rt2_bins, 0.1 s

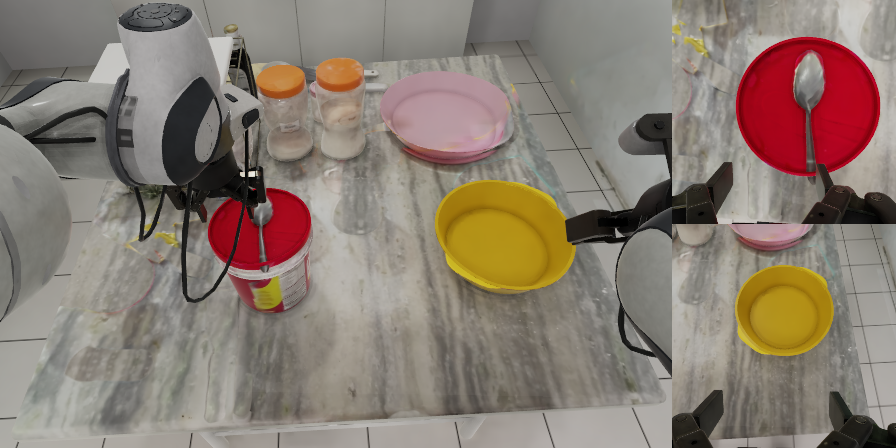R 351 -310 394, 48 -1 -88, 1 -100 2, 88. L 465 218 306, 13 3 -99, 12 -99 -2, 72. Camera -7 7 861, 63 5 -78, 3 -100 -4

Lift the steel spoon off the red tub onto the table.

0 128 128 128 128 128 128 0 131 125 125 128 131 129 48
